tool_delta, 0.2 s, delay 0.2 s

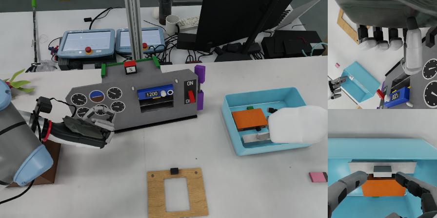R 380 695 325, -5 96 27, -99 -1 -15, 45, tips -5 72 238, -4 140 228, -24 81 150, -42 83 144, -64 89 139. L -172 620 380, 61 13 78, 29 88 -38, 0, tips 8 117 216, 3 130 219, 19 91 151, 38 92 152, 53 88 140. Camera 794, 0 85 53, 100 -1 0

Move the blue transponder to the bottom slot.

R499500488500500500479t498514496i499491498 L500500500t500499500i500499500m500500500
